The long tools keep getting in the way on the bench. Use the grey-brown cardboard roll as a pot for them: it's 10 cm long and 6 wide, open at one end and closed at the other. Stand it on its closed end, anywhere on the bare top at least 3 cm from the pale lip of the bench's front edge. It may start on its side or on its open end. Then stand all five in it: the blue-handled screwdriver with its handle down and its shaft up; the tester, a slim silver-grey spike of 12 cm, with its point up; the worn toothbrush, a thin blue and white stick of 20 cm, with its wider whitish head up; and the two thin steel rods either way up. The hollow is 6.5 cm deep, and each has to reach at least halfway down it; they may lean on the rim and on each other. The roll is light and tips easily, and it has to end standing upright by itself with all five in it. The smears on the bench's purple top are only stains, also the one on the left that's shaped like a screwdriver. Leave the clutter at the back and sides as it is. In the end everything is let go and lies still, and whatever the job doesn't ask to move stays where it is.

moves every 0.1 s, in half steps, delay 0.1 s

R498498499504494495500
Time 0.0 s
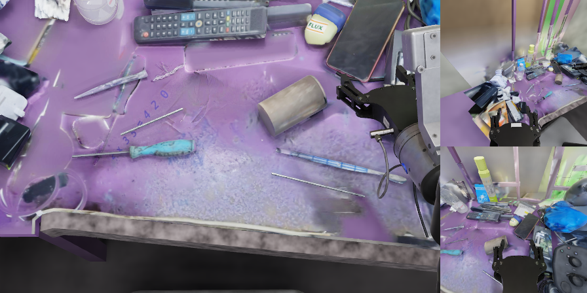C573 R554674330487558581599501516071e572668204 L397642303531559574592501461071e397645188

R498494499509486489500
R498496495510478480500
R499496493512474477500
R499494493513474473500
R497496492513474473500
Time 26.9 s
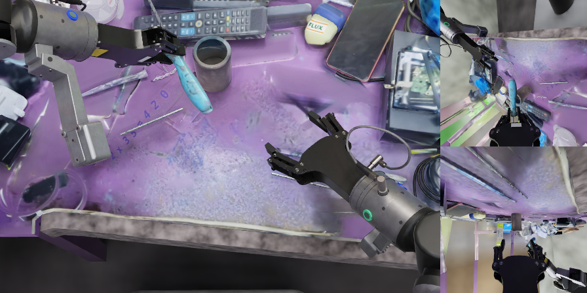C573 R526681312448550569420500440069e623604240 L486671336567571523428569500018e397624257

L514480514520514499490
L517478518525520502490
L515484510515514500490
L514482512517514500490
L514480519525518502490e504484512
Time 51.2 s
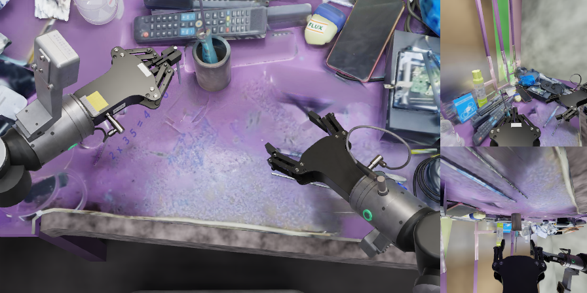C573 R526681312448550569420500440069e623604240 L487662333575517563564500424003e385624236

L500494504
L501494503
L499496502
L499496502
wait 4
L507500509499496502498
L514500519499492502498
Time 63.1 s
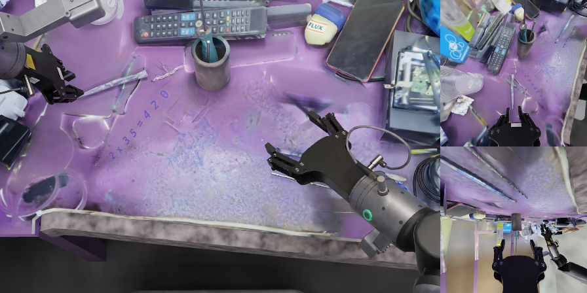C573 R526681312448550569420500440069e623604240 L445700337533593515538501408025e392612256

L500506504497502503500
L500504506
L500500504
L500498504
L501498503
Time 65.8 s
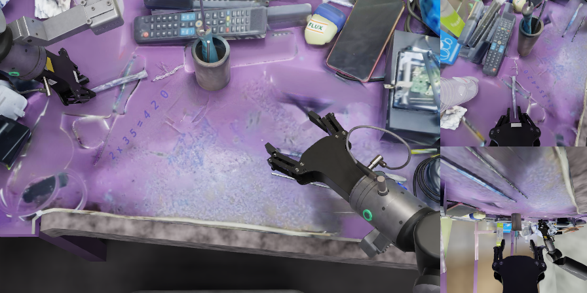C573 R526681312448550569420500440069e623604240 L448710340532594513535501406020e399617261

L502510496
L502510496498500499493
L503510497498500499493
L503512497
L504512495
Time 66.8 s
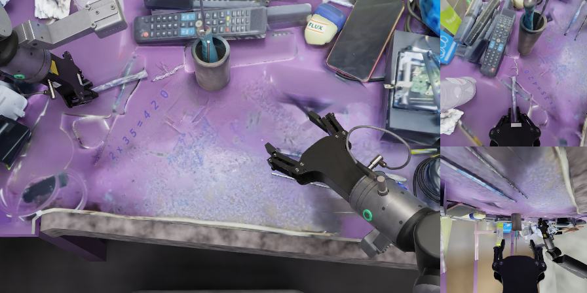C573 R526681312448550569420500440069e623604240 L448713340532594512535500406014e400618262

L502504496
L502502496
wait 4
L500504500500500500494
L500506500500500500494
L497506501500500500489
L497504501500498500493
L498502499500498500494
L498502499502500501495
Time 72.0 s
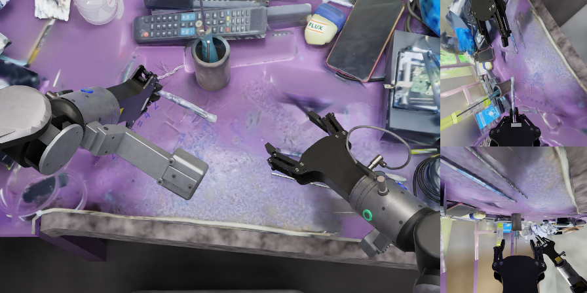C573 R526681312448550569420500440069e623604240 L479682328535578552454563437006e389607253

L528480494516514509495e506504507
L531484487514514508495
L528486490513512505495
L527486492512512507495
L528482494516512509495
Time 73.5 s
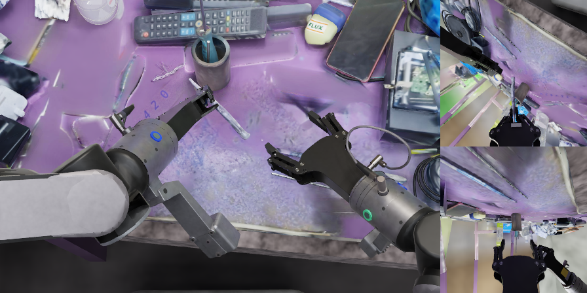C573 R526681312448550569420500440069e623604240 L497673323535563569423561483006e398604264

L521488496510510508495
L524484499518512514495
L527482496518512514495
L528484494519514516495
L529480499523514518495
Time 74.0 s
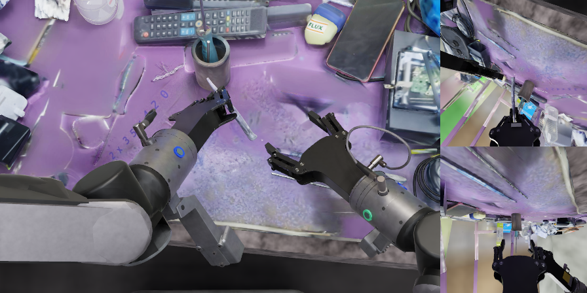C573 R526681312448550569420500440069e623604240 L502671322534557574415553498006e405601270

L522486498516512513495
L522486500517512516495
L523482503523514522495
L526480506526514526495
L522480509528514526495e547478523
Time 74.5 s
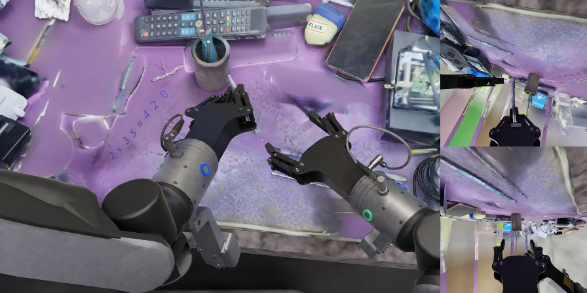C573 R526681312448550569420500440069e623604240 L508668323533549581408535517006e414595275

L519482512528514526495e543480517
L512486513526512526495
L507486516520508521495
L503488514513506516495
L503486514513506512495
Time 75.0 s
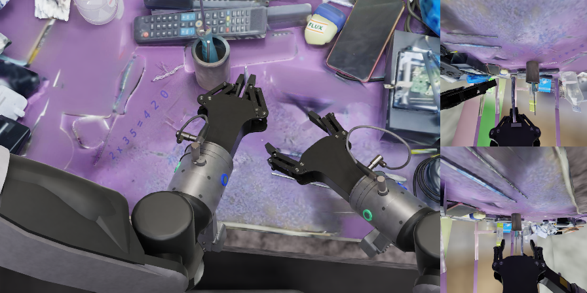C573 R526681312448550569420500440069e623604240 L510665326532539586405512530006e424591279

L501488513511504511495
L500490511511502511495
L503490508509502506495e498506499
L501494507e488512497
L494498509500500500495
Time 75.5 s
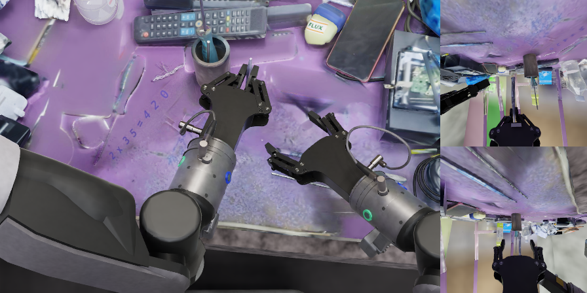C573 R526681312448550569420500440069e623604240 L510663328532535588406503533006e426590280

L496494509
L495492511504500502495
L495490511
L495492511503500503495
L497492512e486508497
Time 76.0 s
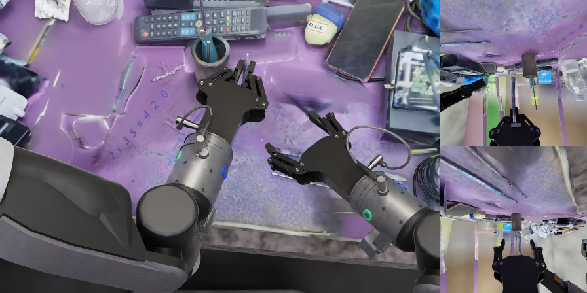C573 R526681312448550569420500440069e623604240 L510663329532535588406502533006e424590279

L497492512e483510495
L496496509502500501495
L496494509
L497496507
L498494506
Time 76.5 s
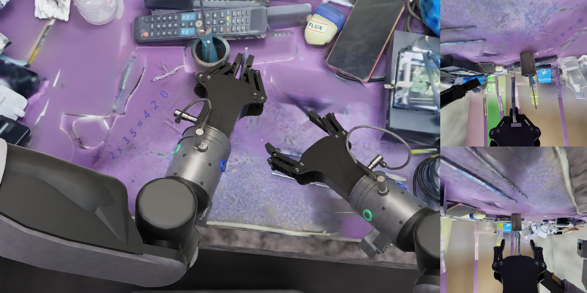C573 R526681312448550569420500440069e623604240 L509662331532534589406500534006e422591279

L498494504
L499494502
L499496502
L499496502
L499496502
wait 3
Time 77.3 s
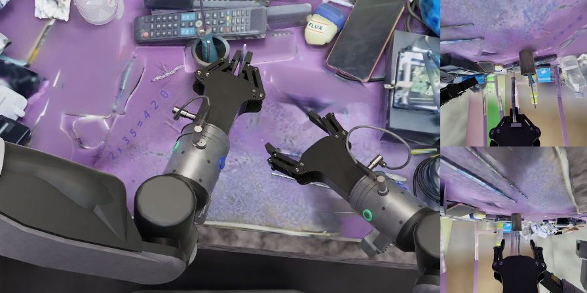C573 R526681312448550569420500440069e623604240 L509662332531534589406500533006e422591279

hold
L502500512501494498495
L504500523502488496495
L505502524500488496495
L501502524499490497495
L498500527500490500495
L497502529500488500495
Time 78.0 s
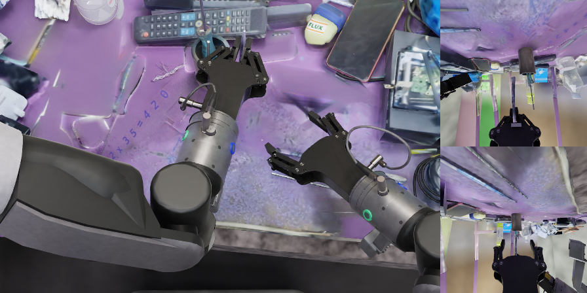C573 R526681312448550569420500440069e623604240 L508661337524533591403502525006e425593280

L497502529500488500495
L497502523500490500495
L491504518
L483506515
L474506517500496500495e493490497
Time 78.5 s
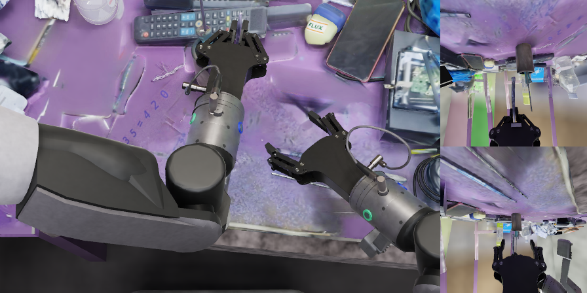C573 R526681312448550569420500440069e623604240 L507661343518533593402502518006e427594281

L471506518e493488497
L477500519
L476504516
L474506515
L484514508
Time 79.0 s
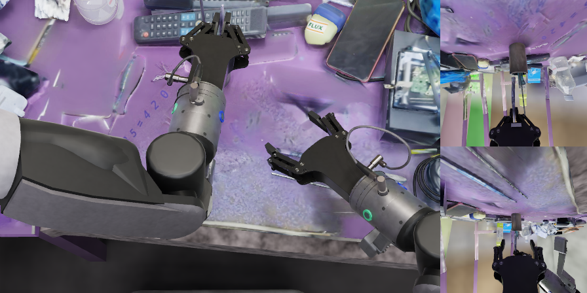C573 R526681312448550569420500440069e623604240 L501663347516533593401502517006e425593280

L494522504
L500526500
L503518499
L503516499
L503518497
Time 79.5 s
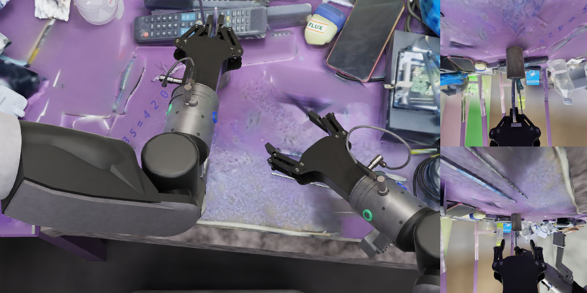C573 R526681312448550569420500440069e623604240 L500666348516533593401502516006e425595280

L503520497
L503518497
L503516499
L503514499e498520499
L501514498e496520498
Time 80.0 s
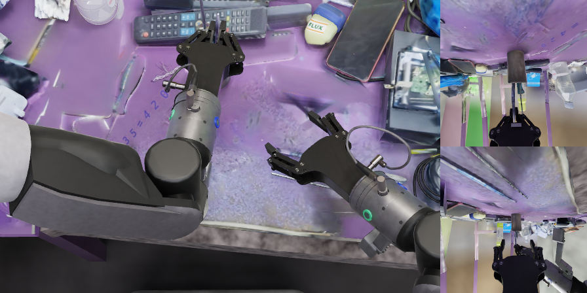C573 R526681312448550569420500440069e623604240 L501669347516532593401502517006e426597280

L496516498
L497514501
L500512500
L501512498
L501512498
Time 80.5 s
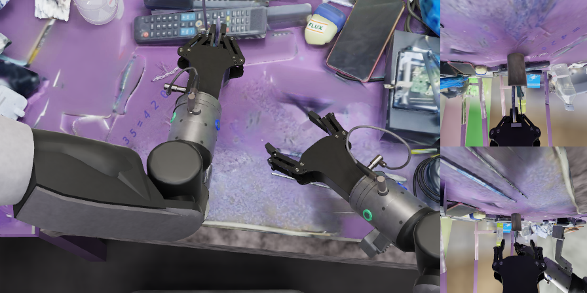C573 R526681312448550569420500440069e623604240 L500672347516533593401502516006e426600280

L500512500
L503512499
L503514499e498518499
L503510499e496518498
L498510499
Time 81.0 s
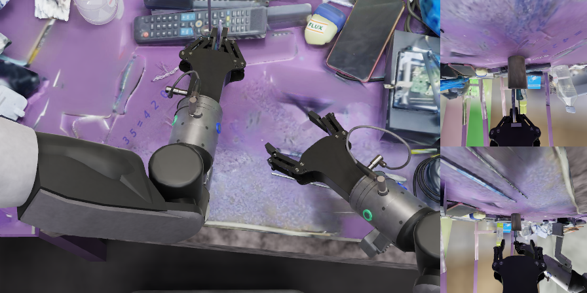C573 R526681312448550569420500440069e623604240 L501674347516533593401502517006e426602280

L498510499
L498512499
L498508499
L500504500
hold
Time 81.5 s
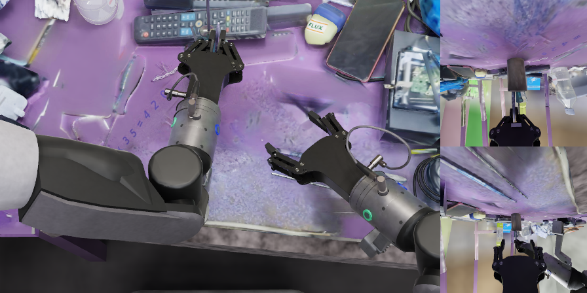C573 R526681312448550569420500440069e623604240 L500675347516533593401502516006e426604280

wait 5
L501504498
L500508500
L500510500
L500510500
L501510498
L500508500
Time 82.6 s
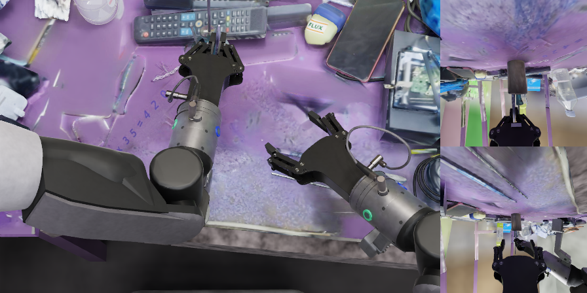C573 R526681312448550569420500440069e623604240 L501678347516533593401502516006e426605280

L500508500
L500506500
Le494510498
Le493510497
L496500500
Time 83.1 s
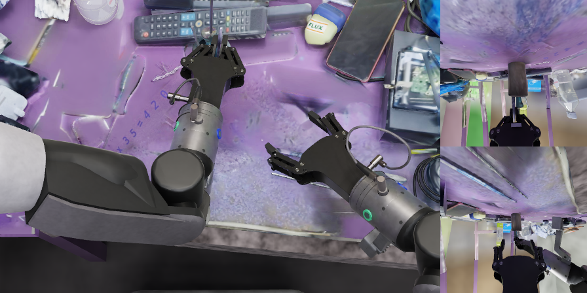C573 R526681312448550569420500440069e623604240 L501679347516533593401502517006e426606280

L495500502
L496500500
hold
hold
hold
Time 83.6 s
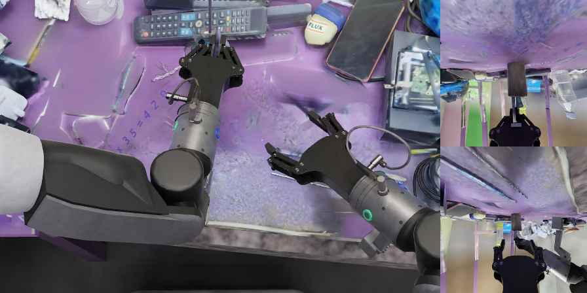C573 R526681312448550569420500440069e623604240 L501679347516533593401502516006e426607280

hold
hold
L500500500500500500514
L500500500500500500509
L500500500500500500506
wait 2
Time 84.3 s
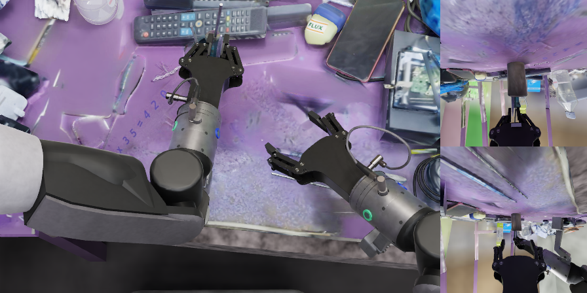C573 R526681312448550569420500440069e623604240 L501679347516533593401502516015e425607280

hold
R500502500498498495492 L500496494
R500504500496496490492 L500494489
R497500501496496490492 L500488485
R496498500494494487500 L496484483
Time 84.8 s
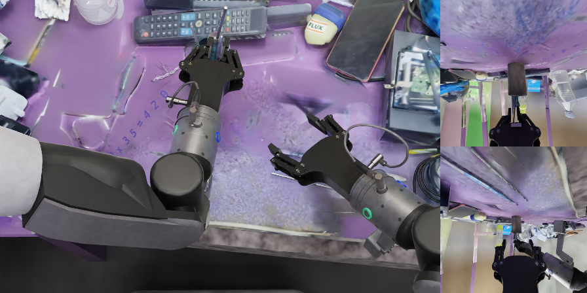C573 R527682311450555567421502439062e622603241 L501678345516533593401502516015e425607279

R496502498493492484492 L495484481
R494500500494492483494 L495484481
R494502498492492482491 L495482481498502499500
R494502498492490482494 L494482483497504501500
R494504498492490482491 L492484484495506502500
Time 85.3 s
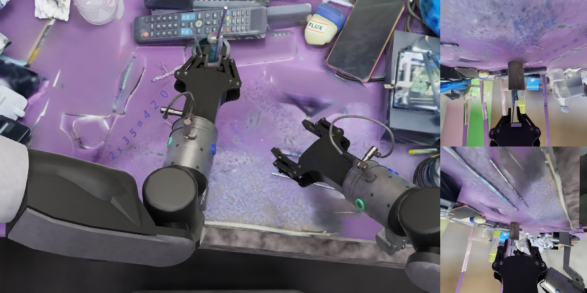C573 R527685310456569558427510433049e620600245 L499674339517534592402502517015e421603278

R496506500492490482493 L490488483492508503500
R496506500492490482490 L485488483494508504500e461484484
R496508498490490483493 L483488482494510504500e458486481
R496508498490490483491 L483492482493510501500
R496508500492490484494 L483490484493508501500
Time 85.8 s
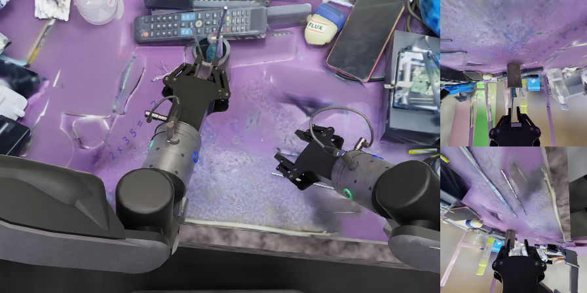C573 R527688308465581547435515425035e616598252 L496672334524541588403500526015e413599275

R494510498492488484491 L480494485492508503500
R497512497490488483493 L480492485494508504500
R496512498490488483500 L477494487494508504500
R496510498490488483500 L480494485493508501500e458496470
R496512498489488485500e473498530 L477494487495508502500e455500467
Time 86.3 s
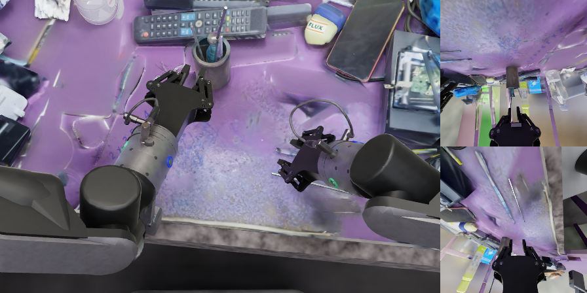C573 R527692306474590535446516417026e610595260 L491671330529548583406499533015e405594270

R496512498489488485500e472500527 L478496485493508501500
R495514496489488485500 L478496485493508501500
R494514493486488486500 L479492489495508502500
R496508500492494493500 L487494495497504503500
R499506502495494491500 L487494495497504501500e474506474
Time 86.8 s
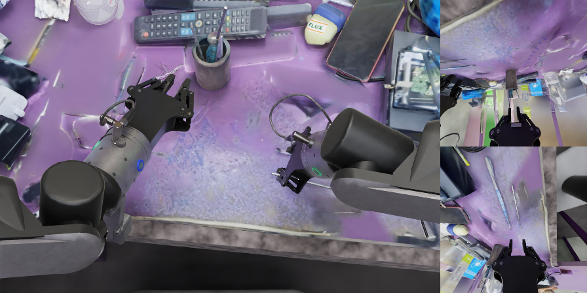C573 R526695305482595524455513411026e603594267 L487671326533553578408499540015e397593263

R500512496491490490500 L485494490495508502500e469508466
R498508499493492491500e468476521 L484498491494506500500
R502508501493494491500e465472523 L489494495496506500500
R502506501493492491500 L487492495497506503500
R501506503493492491500 L487490495497506501500
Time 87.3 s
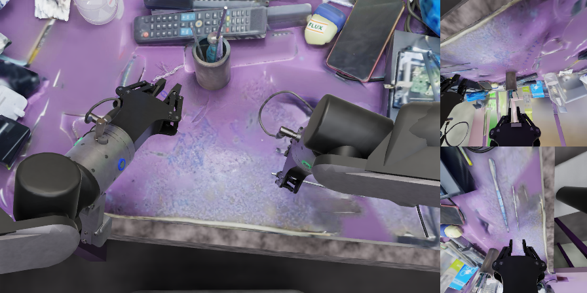C573 R526697304488598515462510408026e597590271 L484670324537557573411500545015e391592257

R500506500496494494500 L493494497
R501504503496494494500 L492494499497504501500
R503506499494494493500e471480512 L493492495495506502500e485504479
R501504503496494494500e469478513 L490488498496506500500e483504478
R502504501496494494500 L494492498496504498500
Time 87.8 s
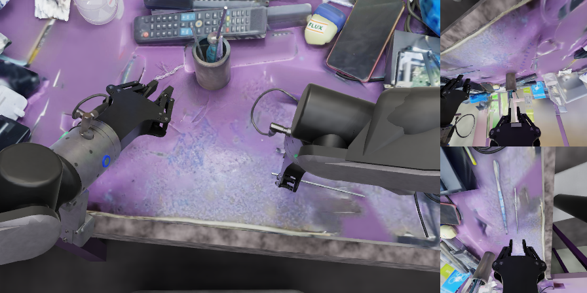C573 R526699303493599509468506406026e591588274 L482669323540560569413500550015e388591252

R501504503496496494500 L494494500497504501500
R502504501495498496500 L496492498
R499504502497496497500 L493490501499502502500
R502504501 L496490498497504501500
R502504501497496497500 L498490499
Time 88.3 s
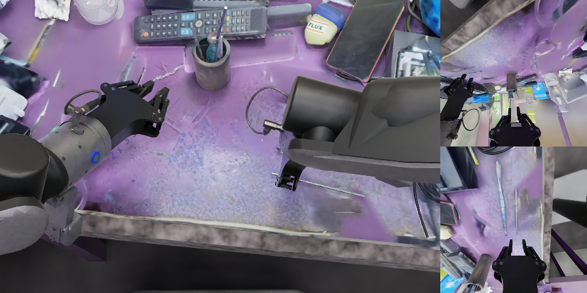C573 R526700303496600505471504404026e586586276 L480668322542562566415501553015e386590249

R502504501495496496500 L497490501498504499500
R501502503 L498490499
L494490504
R502504501497498497500 L497490503
R502506501496496494500 L499490502500502500500
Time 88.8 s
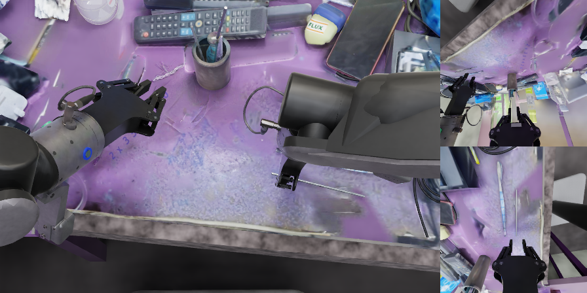C573 R526701303497600502473502404026e585586277 L480666321543563564416501555015e385590248

R502508501496496494500 L502488501
R501506498 L501490503
L501494503
hold
hold
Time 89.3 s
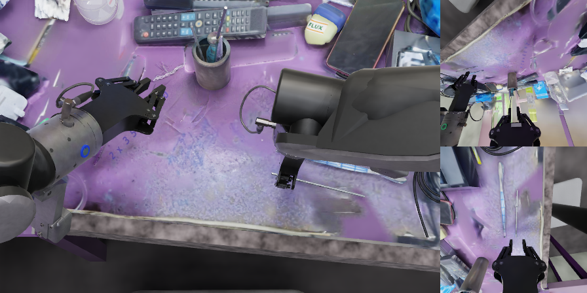C573 R526702303500600500475500403026e581586279 L480665321544563564417501555015e385589247

hold
R503522503
R502536505
R504536502
R500530500500498500491
R500526500500498500491
R499522497500500500494
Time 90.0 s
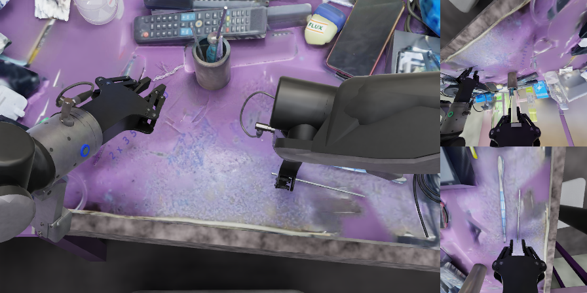C573 R527709304500600500476500403018e580590280 L480664321544563564417501555015e385589247

R500518500e504522500
R498516499e506522500
R498510499
R498508499499500502494
R497510501499500502494
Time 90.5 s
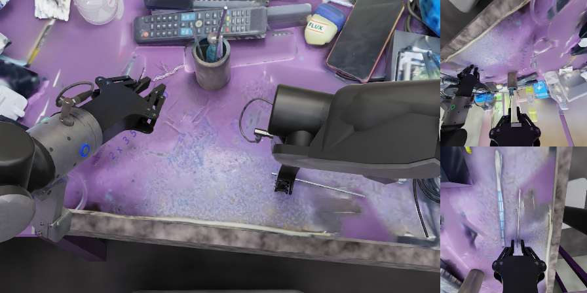C573 R527713304500600500476500403015e580594280 L480664322544563564417501555015e385589247

R500512500
R501508498
R501506498
R501506498
R501506498
R501506498
R501506498
R501506498
R501506498
R501506498
R501506498
R501506498
R501506498
R501506498
R501506498500500500489 L494498500496504505500
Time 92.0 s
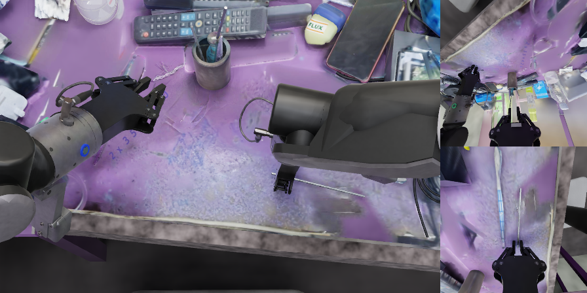C573 R527713304500600500476500403011e580595280 L480664322544563564417501555015e385589247

R501506498500500500489 L490494498493508508500
R500492500 L487486506495508507500
R497478501 L487486506496506505500
R497468501 L485486505496504505500
R494472504 L488488504498504506500
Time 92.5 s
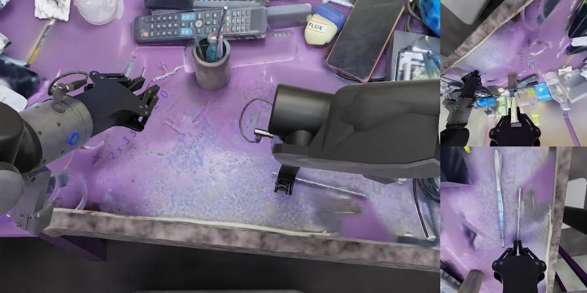C573 R527711304501600500476500403003e581594280 L477663321544570556421500561015e384586246

R493472506505504504497 L490490504
R491470505509506506497 L492492503499502502500
R490466504509504506497 L491492501497504503500
R488466504509504506497 L490490503
R489466506510506506497 L490488504499502502500
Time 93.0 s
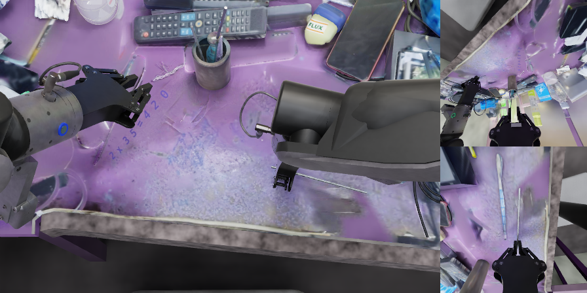C573 R525705305498600505473504404003e584591278 L475661321544572554423499564015e384585244

R492478503505504504497 L493494501
R490478503506504507497e509480495 L492492503499502502500
R488472508511506509497e515478491 L491492501
R492468510514506508497 L490488504498502504500
R489468506511506509497 L490488503
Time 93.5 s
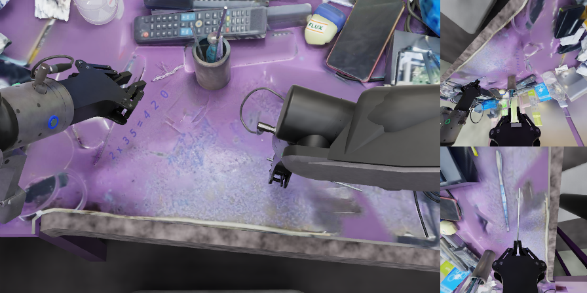C573 R523700306493599514468511406003e588588276 L474660321544574551424499565015e384584243

R488476504508504507497 L494490504499502502500
R487478506508506507497 L493492501
R484474507511506511497 L490490503499502502500
R483470506513506512497 L490488503497504503500
R484470507513508512497e515488489 L490486503
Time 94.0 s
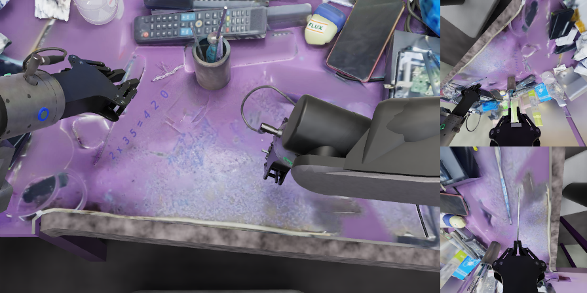C573 R520693308487596525461518409003e593587273 L471657321543576548426499568015e383583242

R488478504508504507497e507488494 L494490504
R491480505509504506497 L495492502499502502500
R488476508511506509497 L493492501
R482472508511506511497 L492488503499502502500
R482472508511508511497 L491488501499504502500
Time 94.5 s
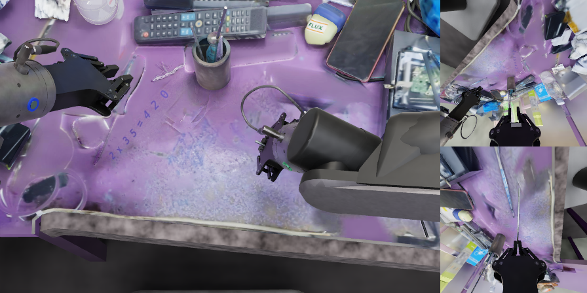C573 R517688309481592534455523414004e595587271 L470655321543578546428499569015e383582242

R487478506507504509497 L492490503
R486480503507504509497 L492490503499500502500
R484476508511506511497 L493490501
R480474507510506513497 L495486502499502502500
R482474508511506511497 L494488500497504501500
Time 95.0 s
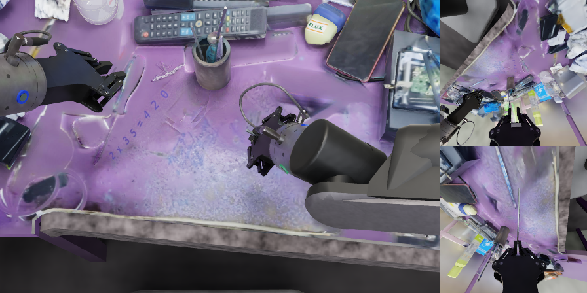C573 R513683311476587542450526418004e598587270 L469653321543579544429499570015e383581241

R486482503508504507497 L494490504
R484482502507504509497 L494492504499502502500
R482478508510506513497 L494490500
R482476508510506513497 L495486502499502502500
R482476508510506513497 L493486501
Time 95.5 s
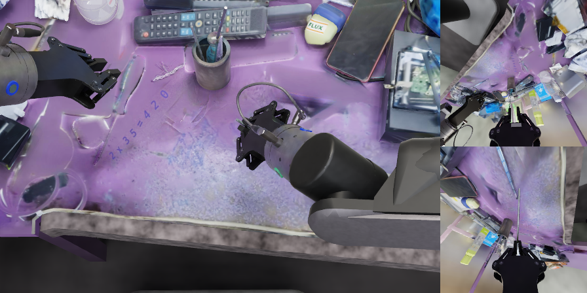C573 R509678314470580552442528423004e599589269 L467651321543580541431500572015e383580240

R487482506507504509497 L494490504499502502500
R485484505508504507497 L495492502
R481478510511504511497 L495490502499502502500
R477476508512504513497 L496486500
R482476508512506513497 L495486502499502502500
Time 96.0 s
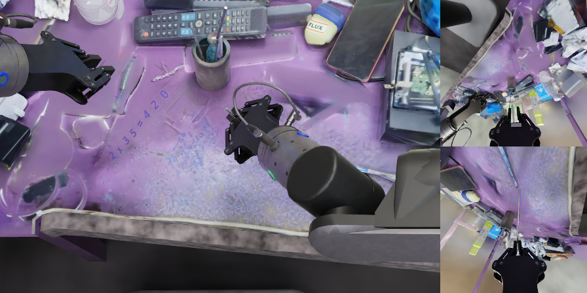C573 R505673316466572561436530429004e600591269 L466648321543581540432500573015e383579240

R488484504505502509497 L497490501
R485484505507502509497 L497490503499502502500
R482478512512506513497 L496488500
R480480507509504515497 L495486502499502502500
R478480506509504515497 L495488502499504502500
